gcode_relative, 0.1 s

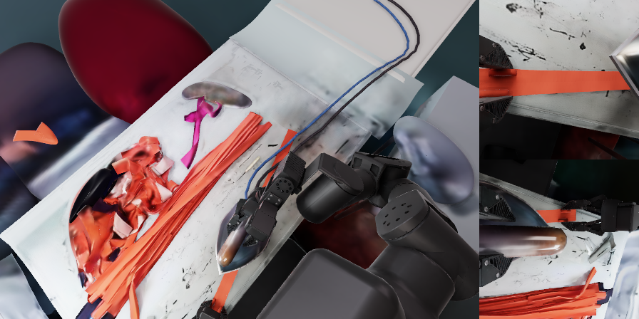R 250 -31 190, -5 59 -81, 95 28 15, 39. L 154 144 15, 20 -47 -86, -92 -38 -1, 36. Camera 187 19 917, 28 -25 -93, -68 -74 0

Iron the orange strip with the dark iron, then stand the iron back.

T1 G91 G1 X6.7 Y-18.2 Z14.6 A0.0 B0.0 C0.0 S0.0
T2 G91 G1 X0.0 Y0.0 Z0.0 A0.0 B0.0 C0.0 S23.3
